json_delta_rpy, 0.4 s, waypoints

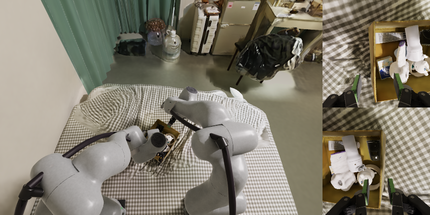R 508 -114 132, -8 30 -95, 84 -49 -23, 37. L 319 7 144, 24 10 -97, 81 -57 14, 62. Camera -90 -16 1215, 56 -3 -83, -3 -100 1

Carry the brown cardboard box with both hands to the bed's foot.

{"right": {"position": {"x": 0.2, "y": 5.0, "z": -25.0}, "rotation": {"roll": 0.1, "pitch": -0.2, "yaw": 0.1}}, "left": {"position": {"x": 5.2, "y": 4.8, "z": -30.0}, "rotation": {"roll": 0.0, "pitch": -0.2, "yaw": 0.3}, "grip": 0.43}}
